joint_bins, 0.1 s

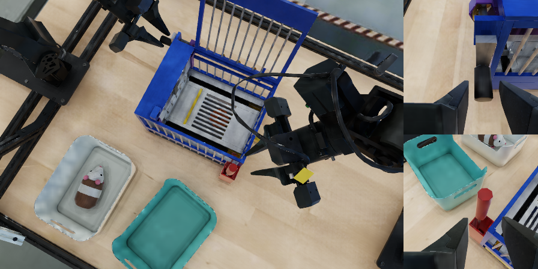R joints -13 94 72 -38 -35 -45, -12 -54 196, -47 53 -70, 74 67 1, 28. L joints 64 69 28 -20 43 50, 168 244 106, 2 -77 -64, -100 -3 1, 27. Camera -119 -3 732, 20 10 -97, 45 -89 0

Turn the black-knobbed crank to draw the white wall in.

122 120 101 158 135 142 91 126 128 127 132 127 125 24
